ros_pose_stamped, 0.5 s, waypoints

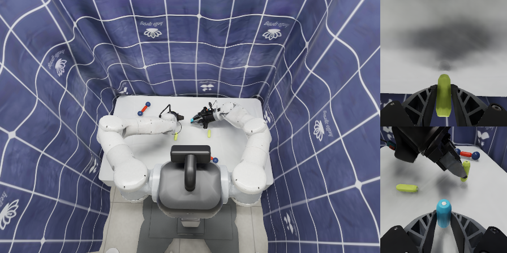R 487 -5 45, -1 86 -51, 100 0 0, 18. L 536 124 47, 67 0 -74, 0 100 -1, 18. Camera -177 -8 1230, 47 2 -88, 3 -100 0
right_pose: {position: {x: 0.4871, y: -0.0054, z: 0.0448}, orientation: {x: -0.614, y: -0.616, z: -0.347, w: 0.351}}
right_gripper: {position: 0.0175}
left_pose: {position: {x: 0.5364, y: 0.1236, z: 0.0469}, orientation: {x: -0.001, y: 0.933, z: -0.003, w: 0.360}}
left_gripper: {position: 0.0178}

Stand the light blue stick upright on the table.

right_pose: {position: {x: 0.4879, y: -0.0083, z: 0.0266}, orientation: {x: -0.615, y: -0.616, z: -0.346, w: 0.350}}
right_gripper: {position: 0.0058}
left_pose: {position: {x: 0.5369, y: 0.1231, z: 0.0306}, orientation: {x: -0.001, y: 0.933, z: -0.003, w: 0.360}}
left_gripper: {position: 0.0062}
